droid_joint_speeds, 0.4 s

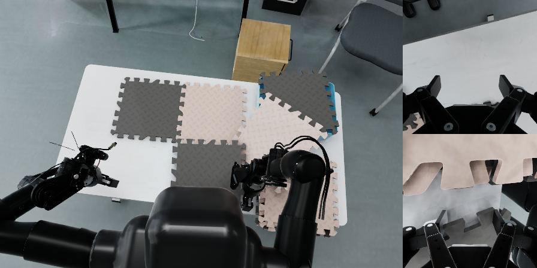R joints 96 -10 -61 87 -93 9 25, 238 -182 16, -23 11 -97, -97 4 24, 69. L joints -46 83 -19 -120 63 -45 28, 239 351 124, 17 -5 -99, 25 97 -1, 88. Camera 31 -15 1219, 36 2 -93, 11 -99 2

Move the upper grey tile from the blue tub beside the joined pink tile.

[0.00, -0.01, 0.03, -0.02, -0.02, 0.03, 0.02, 0.03, 0.00, 0.00, 0.00, 0.00, 0.00, 0.00, 0.00, 0.00]
